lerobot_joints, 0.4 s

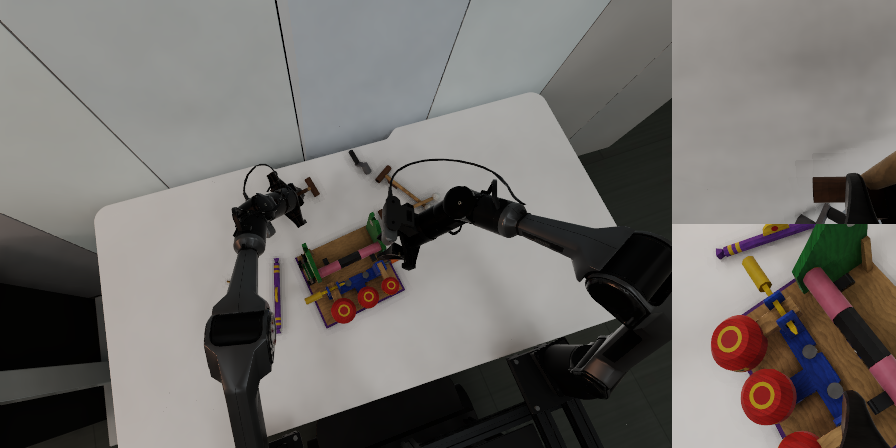R joints 17 118 -70 51 42 -77, 345 -43 157, 7 61 -79, 89 -40 -23, 39. L joints -20 151 -115 -35 36 -89, 565 93 53, 39 -45 -81, 92 22 32, 9. Camera 197 119 916, 29 -10 -95, -33 -94 0
{"right_j1.pos": 16.8, "right_j2.pos": 118.2, "right_j3.pos": -69.7, "right_j4.pos": 51.1, "right_j5.pos": 42.3, "right_j6.pos": -76.7, "right_grip.pos": 39, "left_j1.pos": -20.4, "left_j2.pos": 150.6, "left_j3.pos": -115.0, "left_j4.pos": -34.7, "left_j5.pos": 36.1, "left_j6.pos": -89.0, "left_grip.pos": 9}

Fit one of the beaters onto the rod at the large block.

{"right_j1.pos": 12.3, "right_j2.pos": 112.7, "right_j3.pos": -63.6, "right_j4.pos": 61.5, "right_j5.pos": 46.8, "right_j6.pos": -68.1, "right_grip.pos": 38, "left_j1.pos": -22.7, "left_j2.pos": 142.7, "left_j3.pos": -104.7, "left_j4.pos": -22.4, "left_j5.pos": 24.2, "left_j6.pos": -82.3, "left_grip.pos": 0}
